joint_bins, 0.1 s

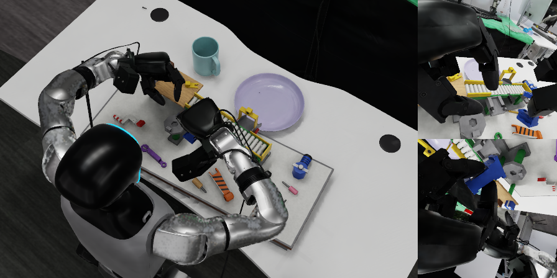R joints -59 -45 64 -7 -32 -8 1, 290 31 201, 20 24 -95, 6 96 26, 15, tips -9 74 129, -7 98 128, -48 45 62. L joints -59 59 -75 40 -35 -47 -15, 324 125 218, -22 -56 -80, -62 71 -32, 25, tips 5 -73 130, 6 -102 130, -40 -46 63. Camera -286 -384 1383, 42 27 -86, 55 -84 0

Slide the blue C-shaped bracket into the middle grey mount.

131 133 135 125 109 140 129 0 128 128 128 128 128 128 128 128 128 129 129 128 127 128 128 129 56 128 128 128 128 128 128 128 128 128
